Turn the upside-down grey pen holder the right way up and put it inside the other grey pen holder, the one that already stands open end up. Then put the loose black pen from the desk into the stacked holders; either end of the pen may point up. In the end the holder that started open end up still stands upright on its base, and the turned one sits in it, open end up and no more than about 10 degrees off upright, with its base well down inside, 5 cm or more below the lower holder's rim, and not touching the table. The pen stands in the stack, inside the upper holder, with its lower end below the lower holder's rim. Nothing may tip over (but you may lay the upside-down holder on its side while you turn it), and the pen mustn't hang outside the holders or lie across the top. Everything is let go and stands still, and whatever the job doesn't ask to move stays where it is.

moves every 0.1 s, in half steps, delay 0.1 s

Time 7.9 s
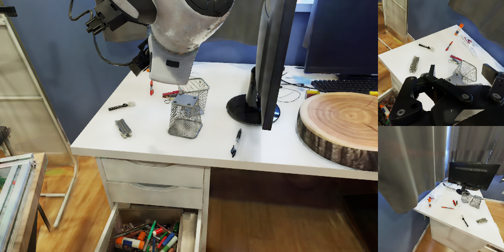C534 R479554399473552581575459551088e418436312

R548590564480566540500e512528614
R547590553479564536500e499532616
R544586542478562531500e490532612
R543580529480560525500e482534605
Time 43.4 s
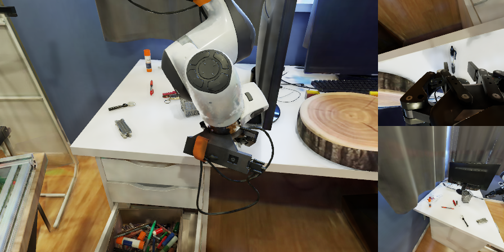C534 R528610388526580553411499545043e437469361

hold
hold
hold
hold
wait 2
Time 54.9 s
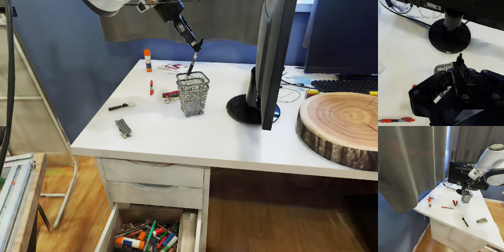C534 R506568452557582504510498401010e393471373

R502582501505500504490
R499558502505500504490
R499550502505502504490
R499544502505502506490
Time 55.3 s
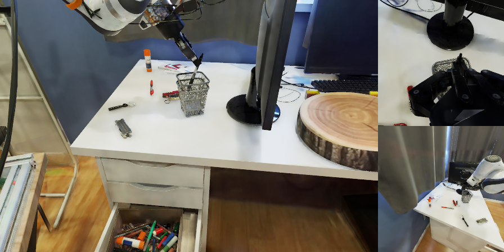C534 R507579451558582504511497401010e394476376

R499538504505502506490
R501536504505500506490
R500534506505500506490
R500532506505500506490
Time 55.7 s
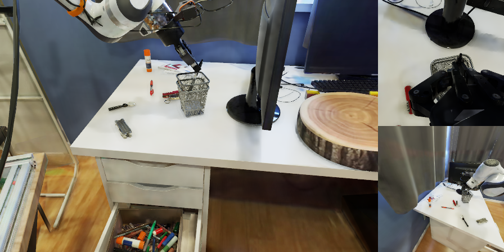C534 R506584451557582504510497401010e394479377

R500528508505502506490
R502526509505502506490
R502528509505502504490
R502528509505500504490
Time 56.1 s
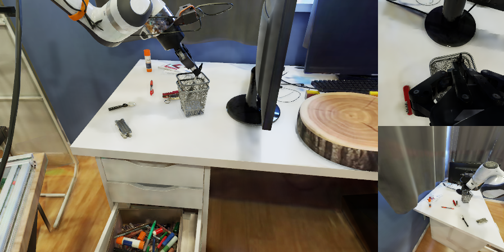C534 R506587450557582504510497401010e395480378

R502524509505500504490
R502518509505500506490
R502512509505502506490
R500510508505502506490
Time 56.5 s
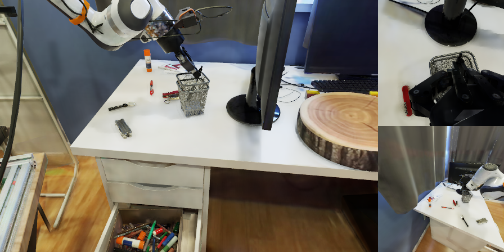C534 R506589451558582504511497401010e395481379

R500510508505502506490
R498510506505502506490
R501510504
R501506502
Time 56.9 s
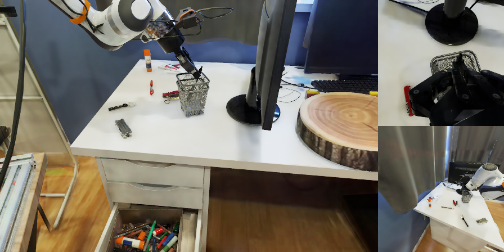C534 R506589451557582505510499400010e395481379

hold
hold
hold
hold
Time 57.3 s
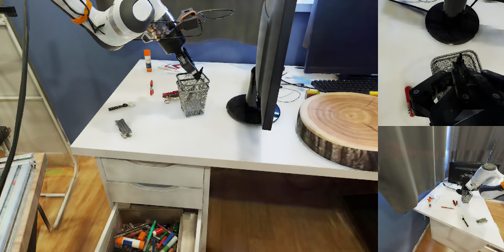C534 R507590452556583505509500400010e397482379

hold
R500498500498498499525
R500496500500498500525
R501496498500500500524
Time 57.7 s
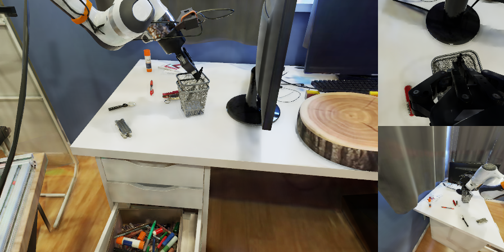C534 R507590452556583505510500400016e397482379

R499498498500500500514
R495488496500500500505
R491480495
R481448494
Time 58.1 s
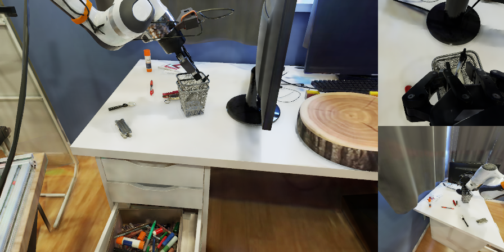C534 R507590452556583506510500401035e396481379

R469418493
R453382488
R438362477496502505500
R431366465496504507540
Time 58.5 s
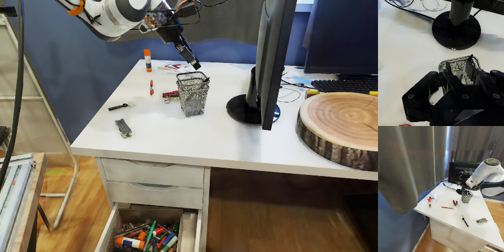C534 R506582455558581508512502401035e394479378

R433378459493504508540
R445412454493504508540
R457442454493504508539
R471472456494504507530
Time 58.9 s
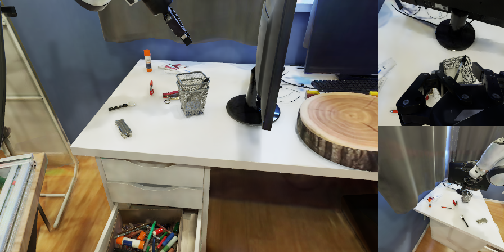C534 R499562456558581509512502401058e386469370

R481490459494504507520
R485498464494504505511
R487498467494504505500
R486496469494504505500
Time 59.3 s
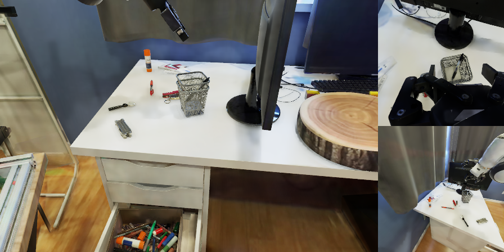C534 R497559454557582508512502401088e385466368

R486496471494504505500
R486494475497504503500
R488494484
R492496491
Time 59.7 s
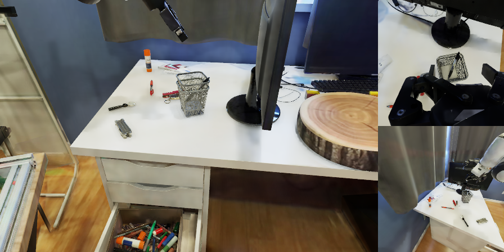C534 R496558451556583506511499401088e385464366

R497500497
hold
R504502501
R503502503
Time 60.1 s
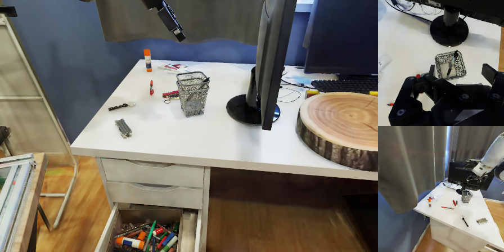C534 R495558450555583505510500401088e385463365

R503500503
R503500503
R503500503
R503500503
R503500503
R503500503
R503500503
R503500503
R503500503
R503500503
R503500503
R503500503
R503500505
R503498505
R503498505
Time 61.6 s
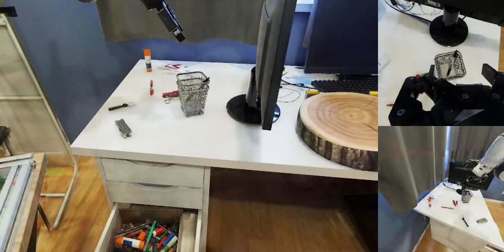C534 R495558450556583505510500400088e385463365

R503498503
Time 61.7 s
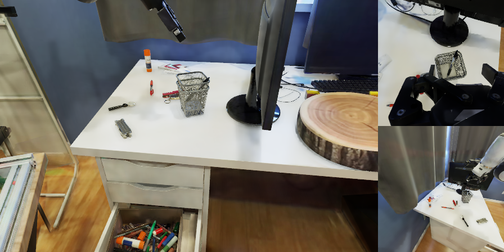C534 R495558450556583505510500400088e385463365

done
